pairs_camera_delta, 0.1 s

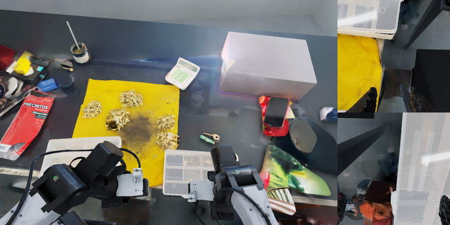R 154 277 668, -1 53 85, 3 -85 53, 91. L -106 229 608, 49 41 77, 6 87 -49, 35. Camera 800, 2 -49 -87

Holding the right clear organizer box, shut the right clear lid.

R: position x=-3 y=+0 z=+14 rotation rx=+2.5 ry=-0.5 rz=+0.9 grip=-1 | L: position x=-7 y=+2 z=+5 rotation rx=-0.3 ry=-2.5 rz=+1.4 grip=+1
